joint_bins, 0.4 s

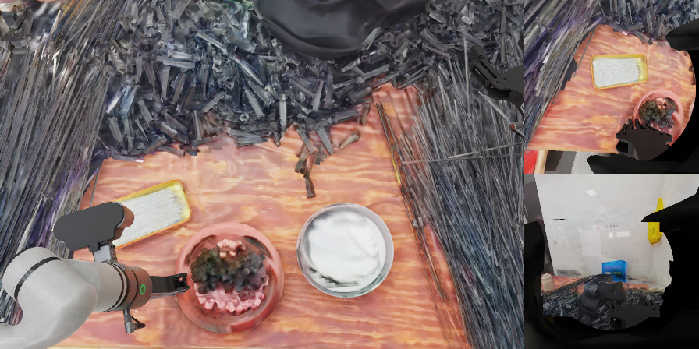R joints 12 120 -50 -87 -115 -58 120, 516 -314 250, 92 27 -29, 28 -96 -2, 62. L joints -6 -111 115 108 146 89 -229, 217 131 28, 7 -26 -96, 25 -93 27, 9. Camera 159 -5 908, 27 1 -96, 2 -100 0

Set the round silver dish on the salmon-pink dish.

128 128 128 128 128 128 128 255 123 134 118 145 116 145 124 84
